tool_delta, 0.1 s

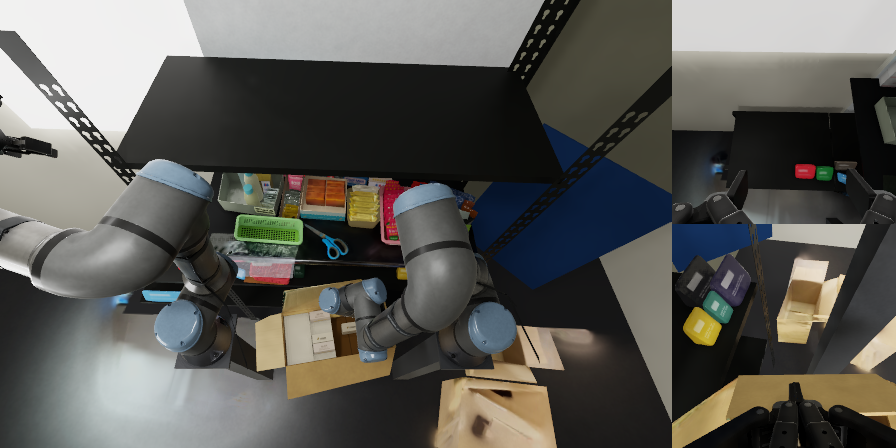R 185 1147 300, 61 79 10, 15 1 -99, 0. L -747 601 552, 0 88 48, 100 0 0, 88. Camera 1015, 2 86 51, 100 -2 0

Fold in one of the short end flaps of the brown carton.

R477501507500500500500
